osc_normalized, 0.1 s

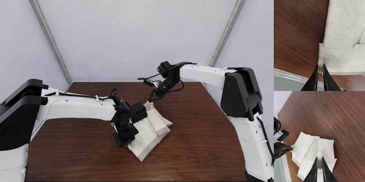R 397 -73 113, -6 60 -80, 79 -45 -41, 11. L 184 49 34, -3 -8 -100, 61 -79 5, 11. Camera -79 6 575, 77 0 -63, 0 -100 0

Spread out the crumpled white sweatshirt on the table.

[0.000, -0.001, 0.007, 0.003, -0.005, 0.001, 1.00, 0.002, 0.001, -0.002, 0.000, 0.000, 0.000, 1.00]
